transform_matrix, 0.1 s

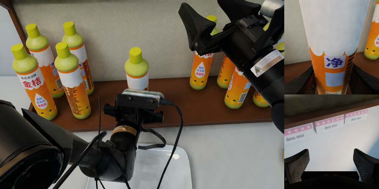R 407 -76 361, 81 51 30, -54 84 4, 83. L 448 42 102, 97 -20 -11, -20 -98 0, 43. Camera 22 32 550, 69 0 -72, -1 -100 -1
right matrix: 0.235 -0.542 0.807 0.407 0.196 0.840 0.507 -0.076 -0.952 0.039 0.303 0.361; gripper: 0.083
left matrix: 0.107 -0.202 0.974 0.448 -0.018 -0.979 -0.202 0.042 0.994 0.004 -0.108 0.102; gripper: 0.043

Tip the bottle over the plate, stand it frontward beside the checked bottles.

right matrix: 0.125 -0.769 0.627 0.335 0.130 0.640 0.758 -0.054 -0.984 -0.014 0.180 0.345; gripper: 0.084
left matrix: 0.034 -0.505 0.862 0.402 -0.016 -0.863 -0.505 0.004 0.999 0.003 -0.038 0.132; gripper: 0.000
